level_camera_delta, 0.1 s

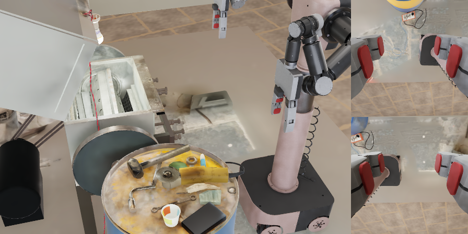R 245 1132 2255, -2 100 -2, -20 2 98, 106. L 442 1125 1431, 3 100 -1, -21 1 98, 106. Base. Head 0 39. Camera 1378, 0 61 79, 100 0 0

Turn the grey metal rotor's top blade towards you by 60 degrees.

R500500500 L500500500500500500501 B510498496
